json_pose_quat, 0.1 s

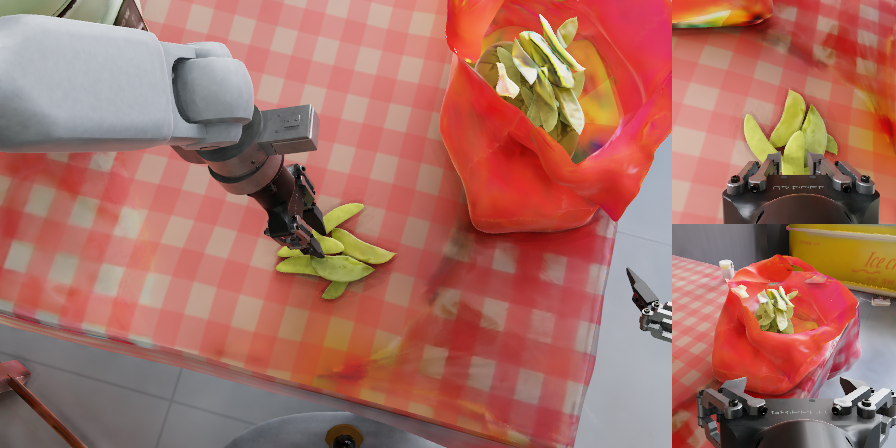R 300 -338 177, 79 22 -58, 26 -96 -1, 102. L 353 32 28, -24 -38 -89, -97 7 23, 30. Camera 96 14 1021, 27 0 -96, 0 -100 0
{"right": {"position": [0.300, -0.338, 0.177], "rotation": [0.067, -0.880, -0.115, -0.456], "gripper": 0.102}, "left": {"position": [0.353, 0.032, 0.028], "rotation": [0.225, 0.681, -0.695, 0.052], "gripper": 0.030}}

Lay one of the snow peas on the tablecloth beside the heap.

{"left": {"position": [0.353, 0.032, 0.026], "rotation": [0.223, 0.681, -0.695, 0.052]}}
